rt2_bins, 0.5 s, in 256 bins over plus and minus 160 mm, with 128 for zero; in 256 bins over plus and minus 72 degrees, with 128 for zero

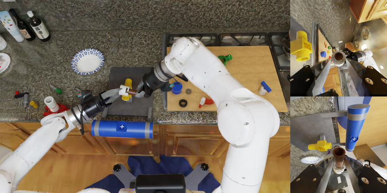R 460 86 219, -6 65 -75, -96 16 22, 24. L 468 155 223, 53 -85 3, -21 -10 97, 42. Camera -12 0 1031, 49 6 -87, 0 -100 -7

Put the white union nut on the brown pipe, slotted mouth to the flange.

0 131 140 130 128 128 128 255 128 128 128 128 128 128 255
